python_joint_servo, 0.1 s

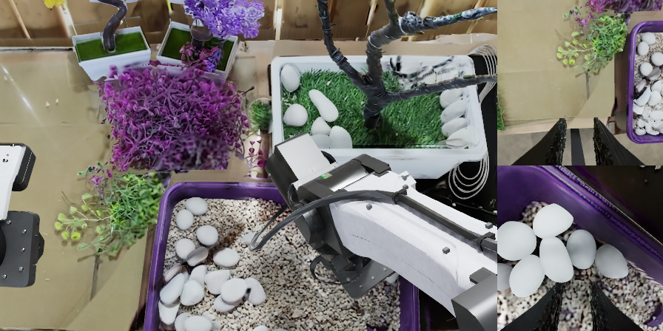R joints 29 105 60 -47 19 87, 287 -135 23, 14 -31 -94, -86 -52 4, 27. L joints 7 67 58 -61 10 9, 251 234 169, 36 -12 -93, -8 -99 10, 26. Camera 36 6 762, 46 0 -89, 0 -100 0
right.servo_j([0.505, 1.827, 1.053, -0.819, 0.339, 1.521])
right.gripper.move(0.027)
left.servo_j([0.127, 1.162, 1.018, -1.069, 0.168, 0.153])
left.gripper.move(0.026)

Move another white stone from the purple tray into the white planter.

right.servo_j([0.508, 1.830, 1.048, -0.774, 0.341, 1.497])
right.gripper.move(0.026)
